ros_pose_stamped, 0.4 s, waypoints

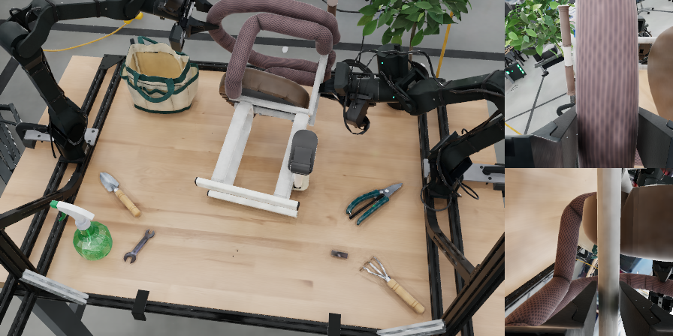R 140 -146 177, 13 96 -26, -37 29 88, 14. L 234 108 290, -8 -98 -19, -91 15 -39, 31. Camera -750 -133 1055, 59 10 -80, 14 -99 -3
right_pose: {position: {x: 0.1395, y: -0.1458, z: 0.1767}, orientation: {x: -0.113, y: 0.786, z: 0.584, w: 0.167}}
right_gripper: {position: 0.0139}
left_pose: {position: {x: 0.2341, y: 0.1084, z: 0.2899}, orientation: {x: 0.396, y: -0.661, z: 0.519, w: 0.369}}
left_gripper: {position: 0.0313}

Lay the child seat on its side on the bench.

right_pose: {position: {x: 0.1652, y: -0.1476, z: 0.1412}, orientation: {x: -0.065, y: 0.791, z: 0.598, w: 0.108}}
right_gripper: {position: 0.0000}
left_pose: {position: {x: 0.2758, y: 0.1108, z: 0.2470}, orientation: {x: 0.436, y: -0.627, z: 0.496, w: 0.413}}
left_gripper: {position: 0.0000}
